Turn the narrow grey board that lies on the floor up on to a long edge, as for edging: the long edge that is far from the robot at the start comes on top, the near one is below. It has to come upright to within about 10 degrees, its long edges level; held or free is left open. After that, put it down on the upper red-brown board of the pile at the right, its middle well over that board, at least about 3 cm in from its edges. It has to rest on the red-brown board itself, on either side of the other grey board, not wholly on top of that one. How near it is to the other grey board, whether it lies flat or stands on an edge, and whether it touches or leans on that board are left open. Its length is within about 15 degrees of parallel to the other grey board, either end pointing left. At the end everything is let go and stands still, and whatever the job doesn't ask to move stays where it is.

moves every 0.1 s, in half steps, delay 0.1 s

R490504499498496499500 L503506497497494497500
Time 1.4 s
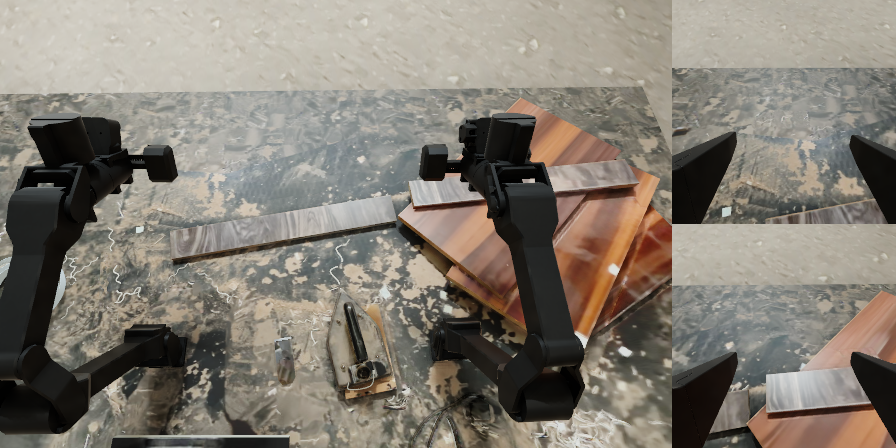C569 R559647348498566575600500502086 L403644345497564577600501502086

R480510496494490498500 L504512495496488494500
R455524489489478494500 L510526489490474486500
R434532484484468491500 L512540483485462480500
R418538481480462489493 L516548476483452475500
R414540480480458489493 L517552474481450475500
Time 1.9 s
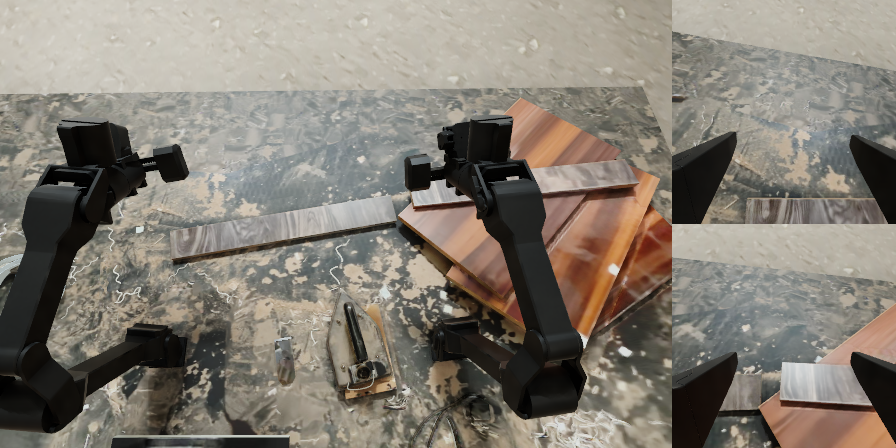C569 R548652346489572568598497519083 L406650343490571570597492522086

R412542479480458489500 L517552474479448474500
R413544478478458489500 L517550474482448473500
R413542478478458489494 L519550475482448473500
R413542478478458489494 L519552475481448475500
R412540479480456489500 L519554475479448474500
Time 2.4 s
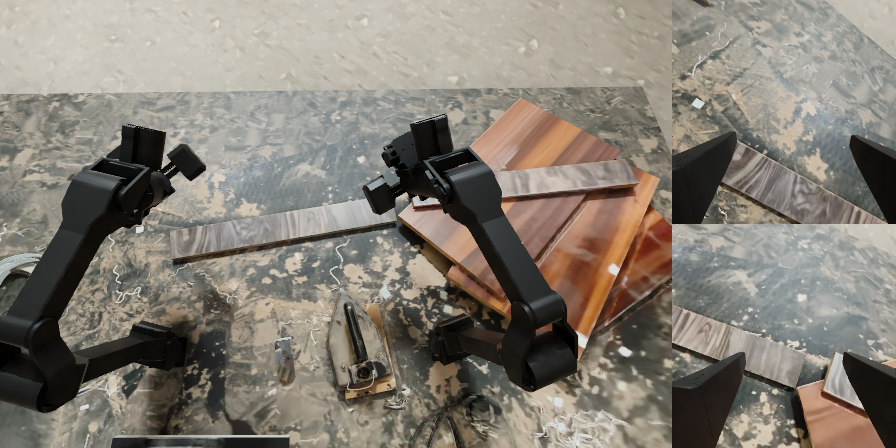C569 R526663340475585547584495554072 L410663336480585549574480565086

R412542479480458489500 L519552475482448473500
R412542479480458489494 L519550475482448473500
R415542478478458489494 L521550475480450472500
R413540478478458489494 L521552475480450472500
R413540478478456489500 L523550476481448475500
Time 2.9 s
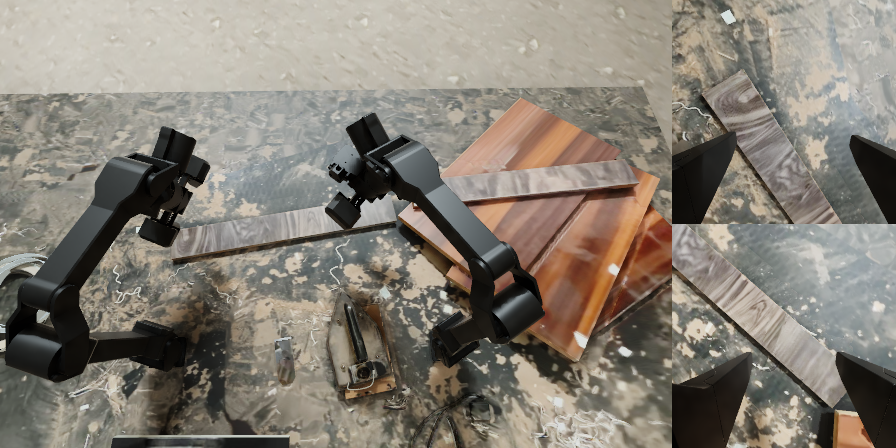C569 R503673335471593520559501581065 L415677329484596524533482593086

R415542478478458489494 L521552473481448475500
R416542479480458489500 L521554475481450475500
R418540479480460489500 L518560478482458477500
R420536480480460489500 L516562482485464480500
R436530483484468492495 L509562490493478489500
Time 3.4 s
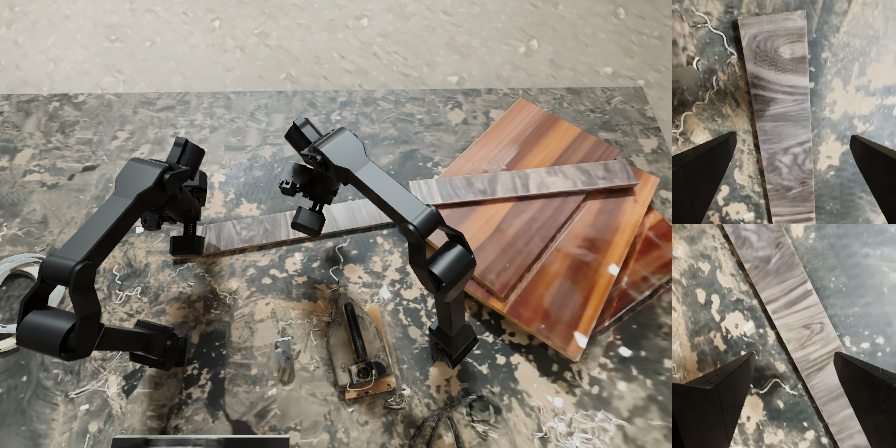C569 R481684329477597493527513596060 L420691323499600504490496599086

R449524488487474494495 L506560496496488494500
R466516493493484496500 L502544501
R481508494495490496500 L500528500
R492504497 L500512500
L500504500
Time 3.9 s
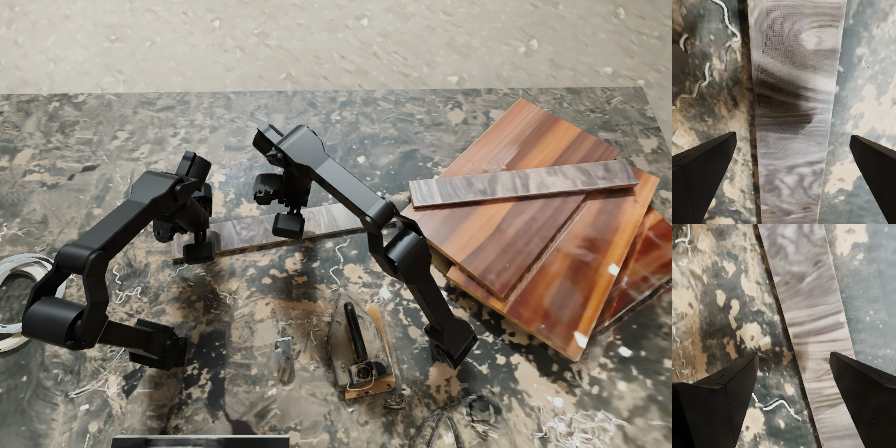C569 R471689326484597481511521597054 L421702321502600501482500598086

hold
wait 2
L497510501
L497520501500498500500
L497536503
L495544503
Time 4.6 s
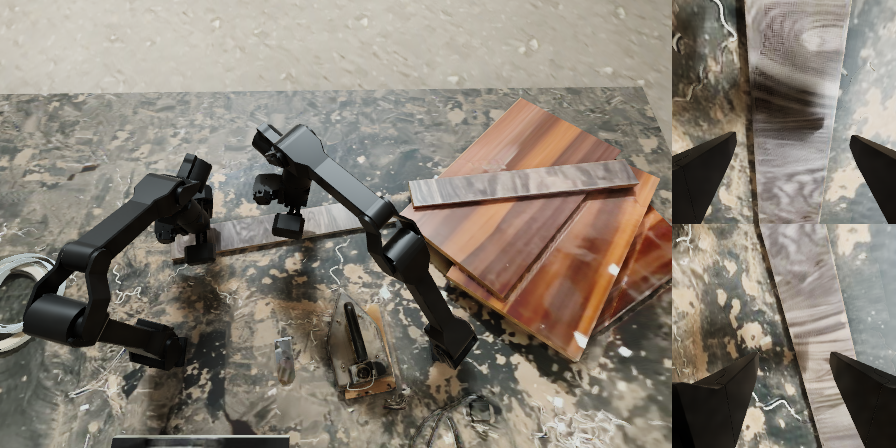C569 R471689326484597481510521597054 L420705322502600501482500598086

L497542501
L497534501
L499522502
L499514502
L500506500502498501476
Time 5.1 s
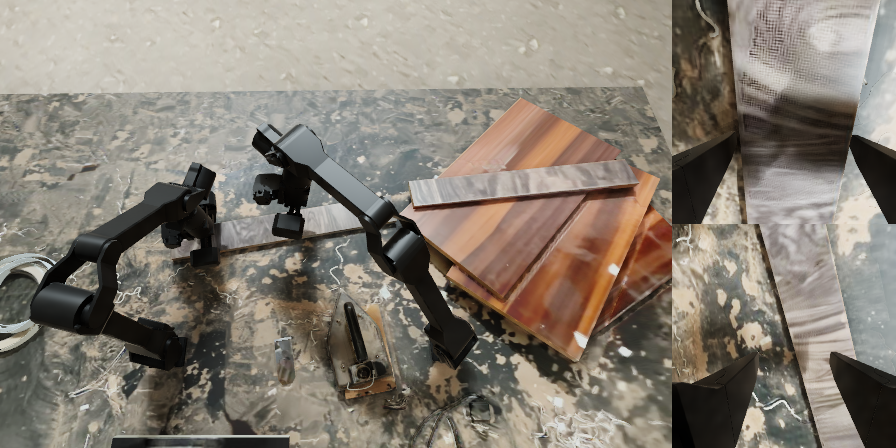C569 R471689326484597481510521597054 L420713322502600501481500598086

L499502497500498500476
L500500500500500500489
L499500502500500500492
L499498502500500500492
L499500502500500500492
L500500500500500500488
hold
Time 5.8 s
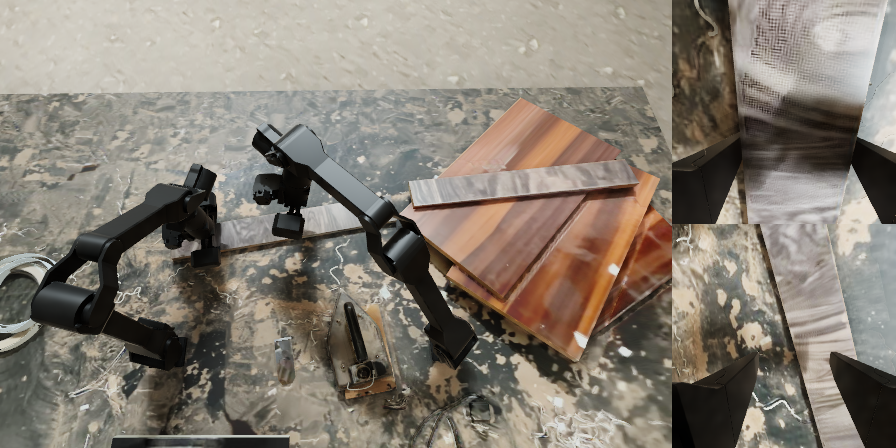C569 R471689326484597481510521597054 L420714322502600501481500598071

hold
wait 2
L494498506502506501490
L485496512502510501490
L483498520500518500490
L487498527500526500490
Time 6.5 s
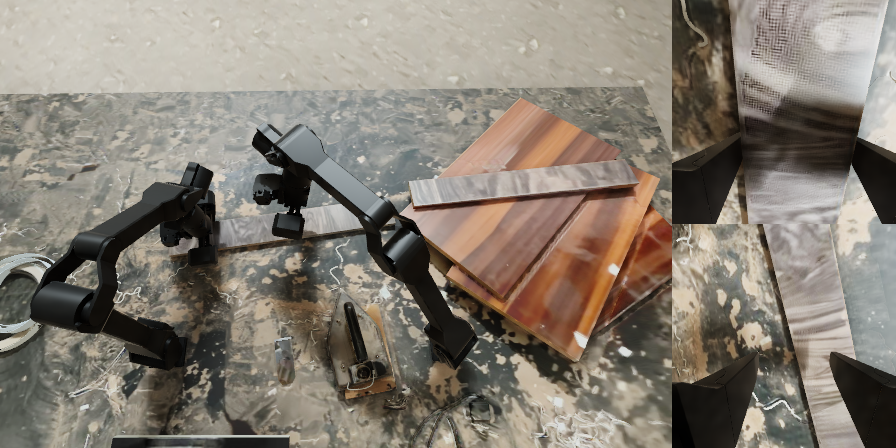C569 R471689326484597481510521597054 L418714323502600501485499599071

L491500528499528502490
R498502499 L497500528499526502490
R495502503499500502500 L501498521508518501490
R492502499 L502494513515512501490
R490502499501500504500 L501492503528506499490
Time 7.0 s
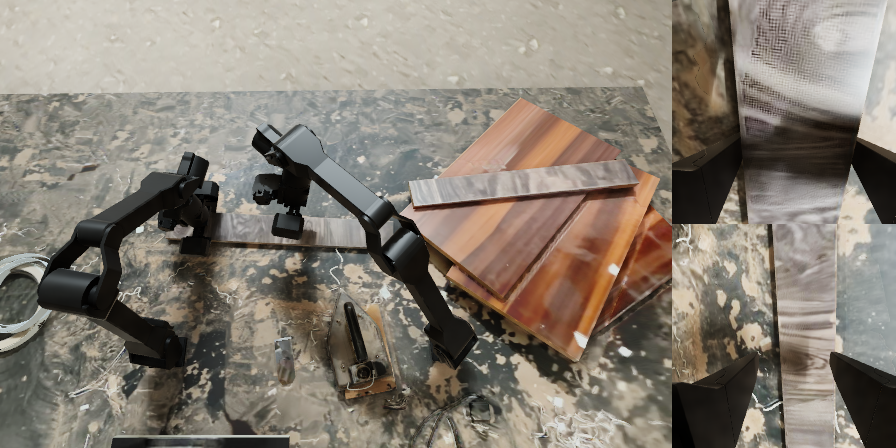C569 R471689326484597480510521597054 L417714329502600504504496600071

R492504499 L502488501541502497490
R489502501499500504500 L499482496552502496490
R489502501 L500478494556500497490
R490502499 L501478492558500498490
R492504499499500502500 L501478492558500496490
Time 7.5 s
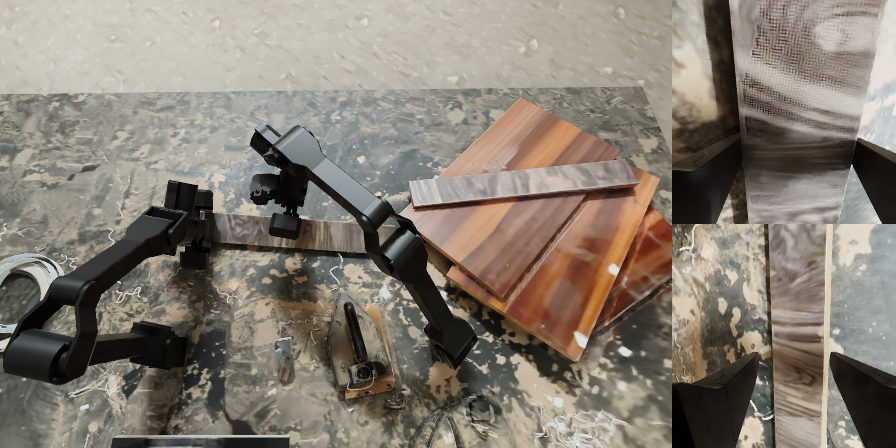C569 R468690327481596480509522597054 L417710329505591542506458591071

R492504499499500504500 L499480489556502495490
R492504499 L497480489554500497490
R491504501 L499478489549500499490
R494500500501500503500 L501472490544500500490
R496500501 L498476493533500502490
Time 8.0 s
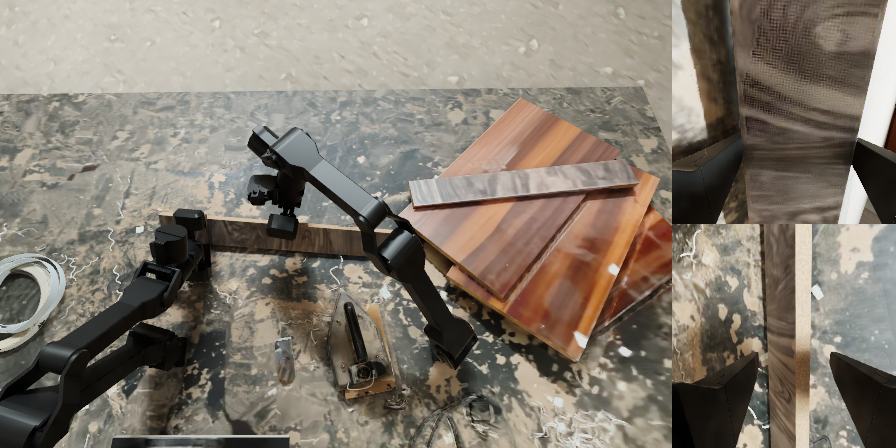C569 R466691326479596480509523597054 L416705326507563577505422563071

L499480496523500501490
L501488498513500500490
L500494500
L499496502
hold
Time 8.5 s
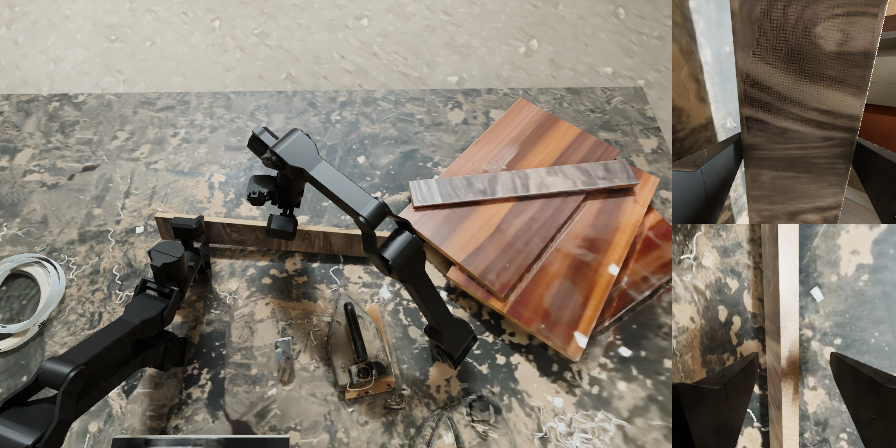C569 R466691326479596480508522597054 L416702325507552585506415552071

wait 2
R497508495496500501496
R496520492492500499500
R494534485488498498489
R496544482485498499495
R494542481485498499489
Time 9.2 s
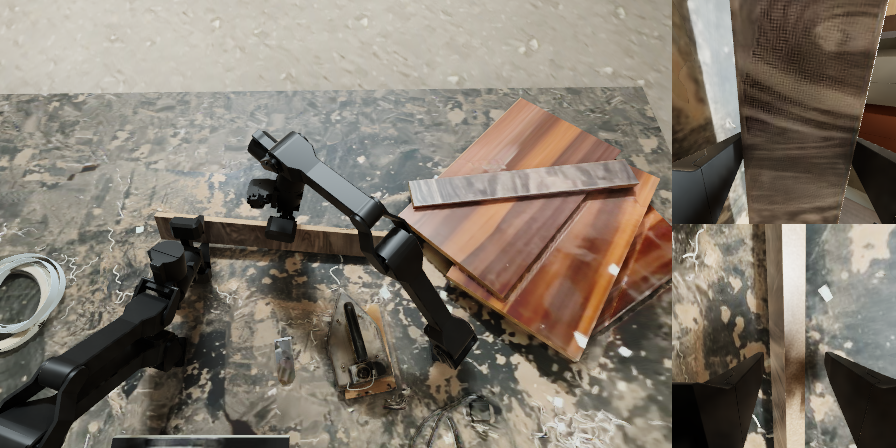C569 R465696324479594474508528596041 L416702325507552585506414551071

R493538483488500498500
R497524489492500499494
R499516491
R499508497498500499466
R498502499498500499469
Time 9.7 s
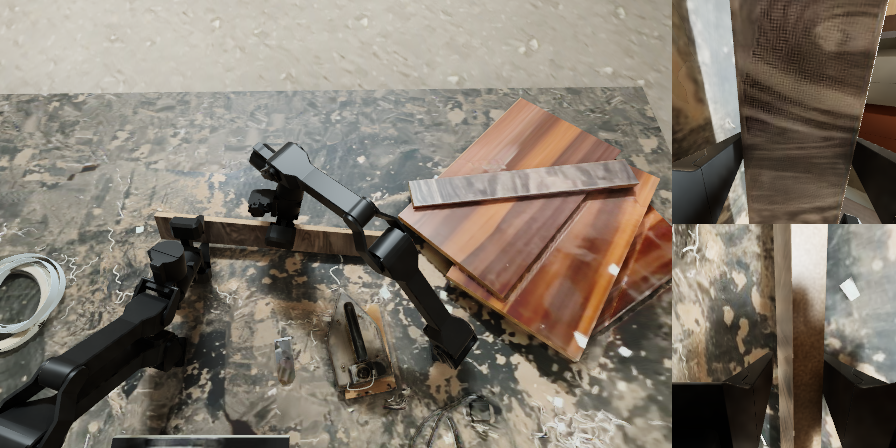C569 R464703321480592466508536593025 L416701325507552585506414551071

R499500502500500500483
R500500500500500500485
R502500501502500501485
R500502500500500500485
L500500500500500500516
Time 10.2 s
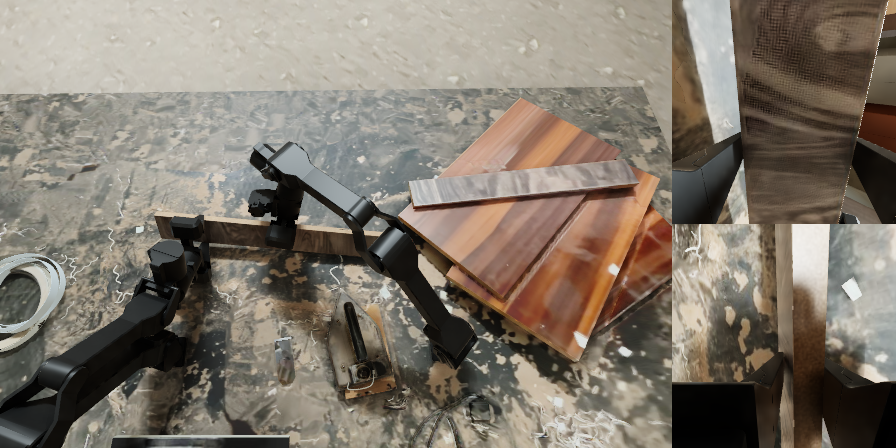C569 R464703320479592465508537593016 L417701325507551586506414551071

L499502497497500501516
L499492485497500501512
R500496500499500502487 L498484474
R498494499501500503487 L492458468491500501500
R499496497502498501487 L486432466483502501500
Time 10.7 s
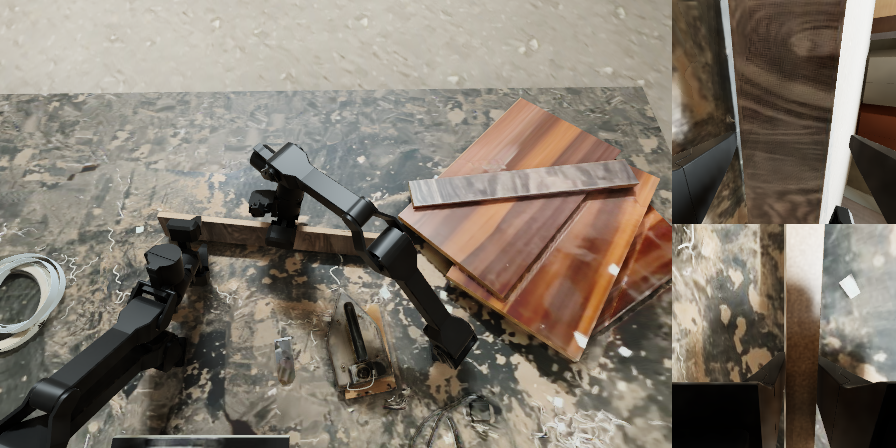C569 R464704321481592466509536593014 L416697323506551586506414551085

R500502494509500499490 L476410477472502501500
R499504491518500497490 L474402489463502503500
R499510483531500495490 L471392499463500503500
R499512479542500495490 L472398497461502504500
R499510479537500495490 L472406497463502505500
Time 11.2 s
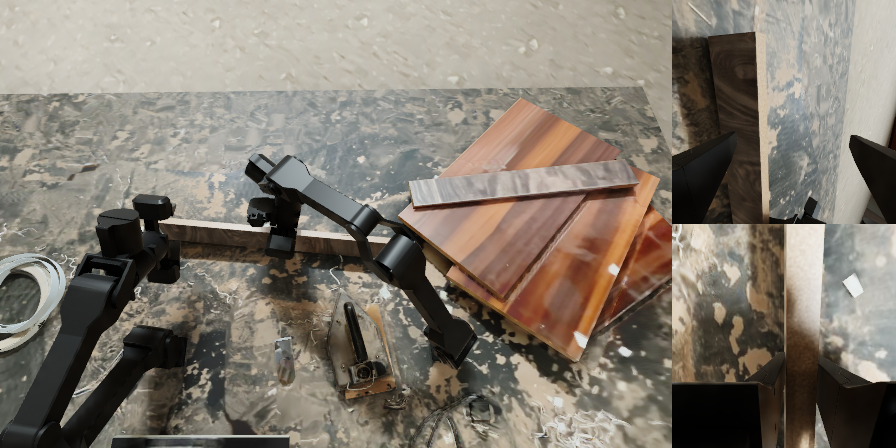C569 R465705318483597481508521597014 L410674319505572569506431572085

R499508485531500495490 L473410498466502501500
R499506491521500499490 L482438496477500501500
R502508494513500498490 L491462497485500501500
R502508494 L498486499491502501500
R503506497 L498496499
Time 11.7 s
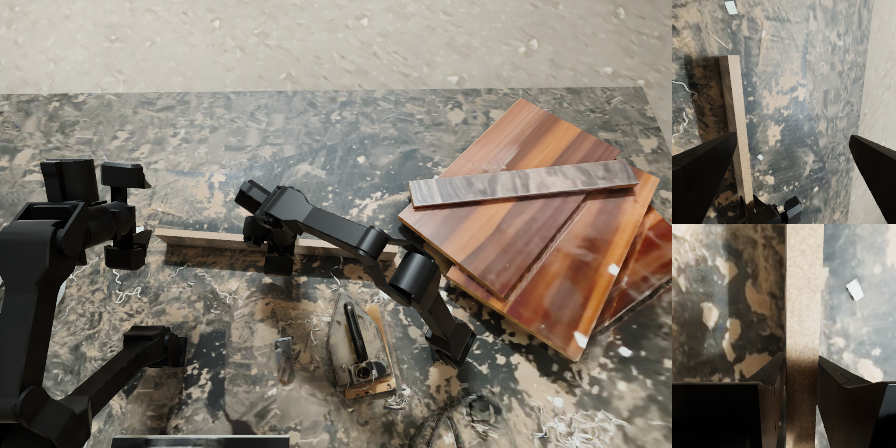C569 R464705315484599501508500600014 L405657319504585553508447584085

R503506499
R503506499
R502504501
R503506499
R503504499
R503504499
hold
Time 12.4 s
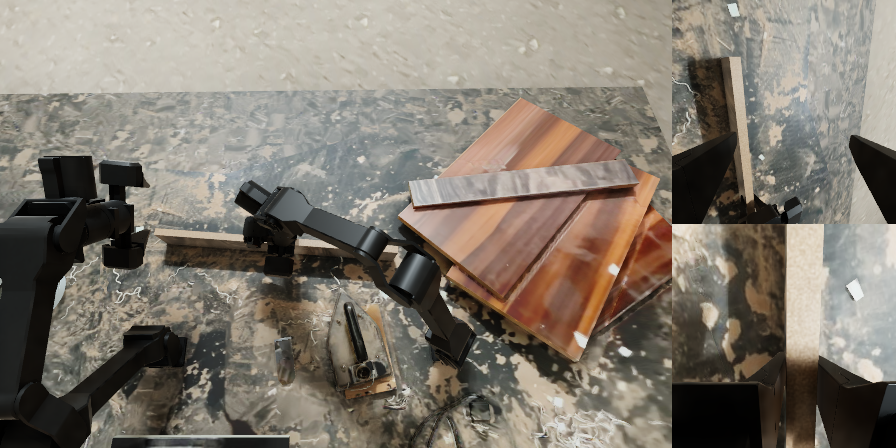C569 R464705315484599502508500600014 L405657319504585552508448585085

hold
R501488498
R499472497
R501438498
R505412497
R535410501502500501490
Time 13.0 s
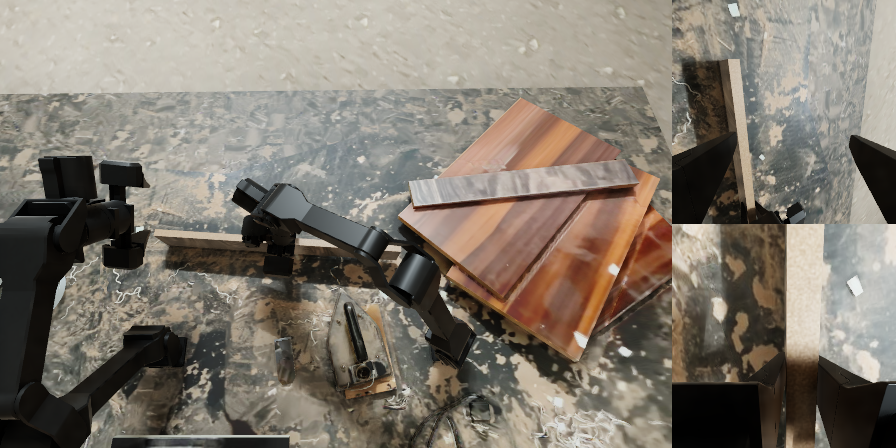C569 R465699314487599500508501600014 L405657319504585552508448585085

R565420502503498499490
R601448508501498496490
R621466510501496496490
R633478512502496494490
R633478510502496494490
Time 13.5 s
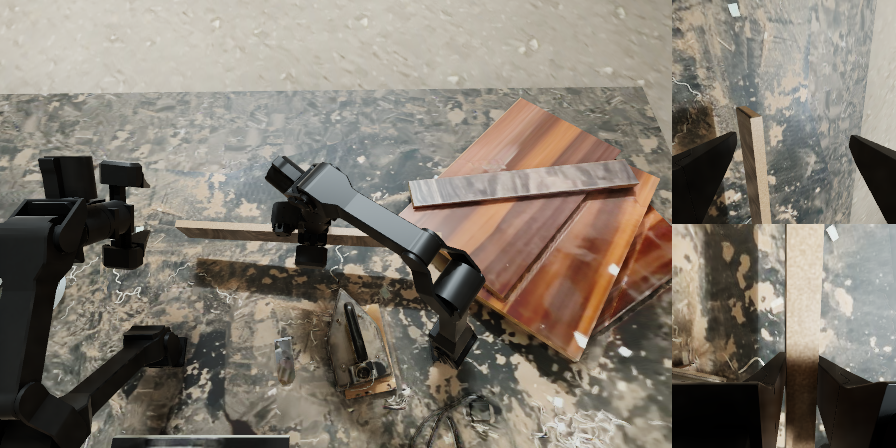C569 R487685315490599500506501600014 L405657319504586552508448585085

R632480510
R632486508501498498490
R632490508502496501490
R632490508
R633492506501496503490
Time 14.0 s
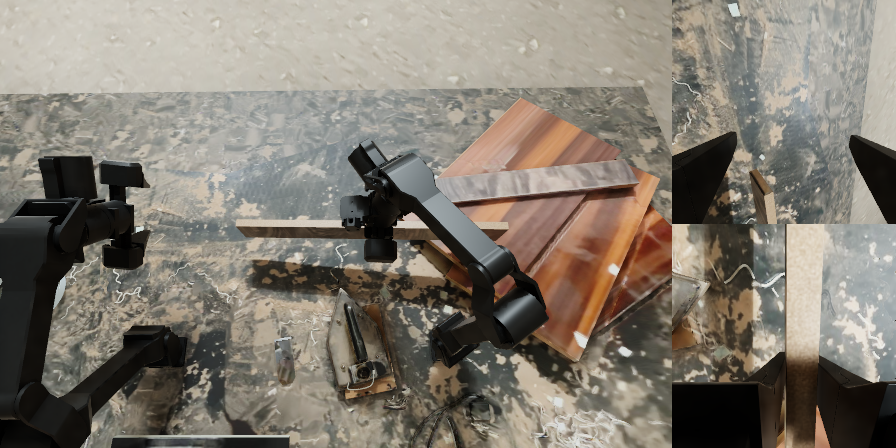C569 R521682317492600499504501600014 L405657319504586552508448585085

R633492506502494501490
R633494506
R632494508
R635494507502496501490
R635494507
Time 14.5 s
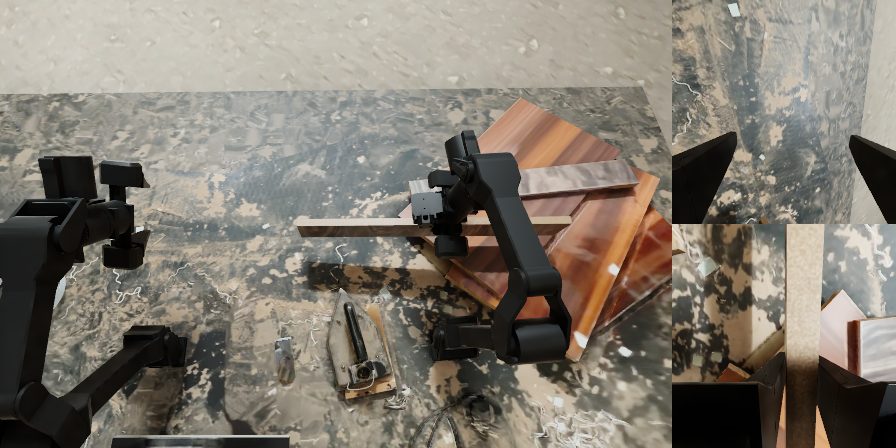C569 R555681319491600499501501600014 L405657319504586552508448585085

R632500508498496499490
R630508507493496496490
R616512507489498494490
R603514507487500494490
R580512505489500494490
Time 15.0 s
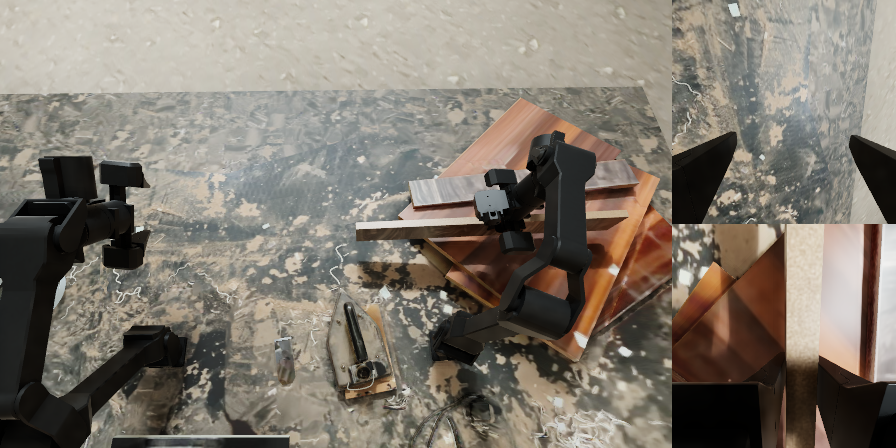C569 R586684320493599493499507600014 L405657319504586552508448585085

R565508502491500495490
R543504504495500496490
R528500503497500497490
R511498504
R503496503
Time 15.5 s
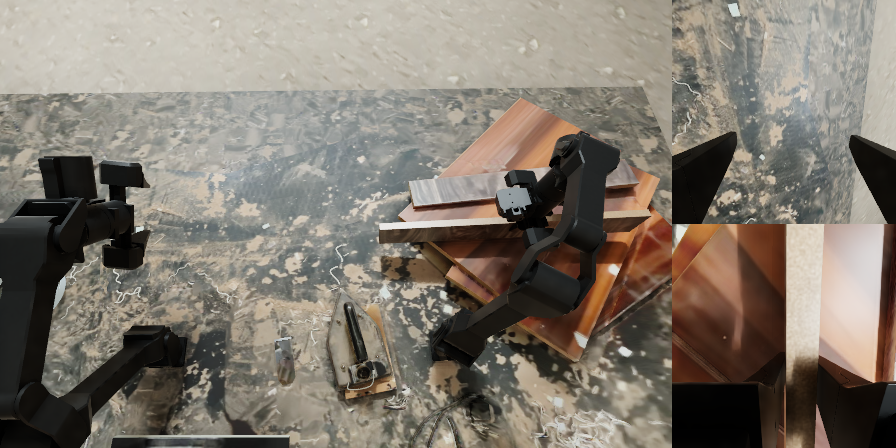C569 R598687320495599485500515599014 L405657319504586552508448585085

R501496503
R502496501
R501496503
R501496503
hold
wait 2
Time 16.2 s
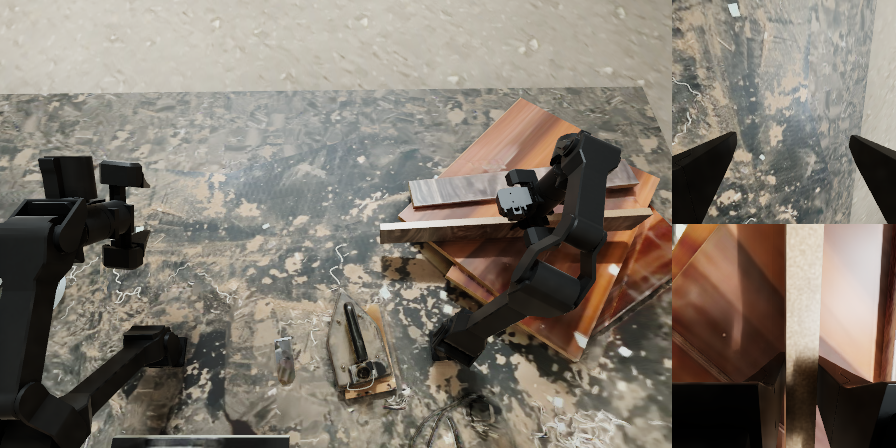C569 R598686321495599486499514599014 L405657319504586552508448585085

R500504500
R500508500
R500510500
R500510500
R500508500
R502506501
R500508500
